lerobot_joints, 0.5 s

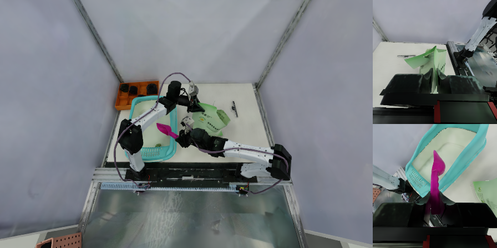R joints 69 73 51 -1 11 24, 167 64 219, 51 77 -38, 71 -63 -31, 20. L joints -32 105 87 -1 65 10, 321 -75 280, -14 -98 -14, -98 12 13, 11. Camera -162 -7 970, 49 3 -87, 2 -100 -3
{"right_j1.pos": 68.7, "right_j2.pos": 73.2, "right_j3.pos": 50.9, "right_j4.pos": -0.6, "right_j5.pos": 11.0, "right_j6.pos": 24.1, "right_grip.pos": 23, "left_j1.pos": -32.4, "left_j2.pos": 105.3, "left_j3.pos": 87.3, "left_j4.pos": -0.9, "left_j5.pos": 64.7, "left_j6.pos": 9.5, "left_grip.pos": 12}

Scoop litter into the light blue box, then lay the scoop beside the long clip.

{"right_j1.pos": 46.5, "right_j2.pos": 52.8, "right_j3.pos": 55.3, "right_j4.pos": -28.3, "right_j5.pos": -15.4, "right_j6.pos": 68.1, "right_grip.pos": 0, "left_j1.pos": -32.1, "left_j2.pos": 104.8, "left_j3.pos": 86.4, "left_j4.pos": -1.3, "left_j5.pos": 64.4, "left_j6.pos": 10.8, "left_grip.pos": 0}
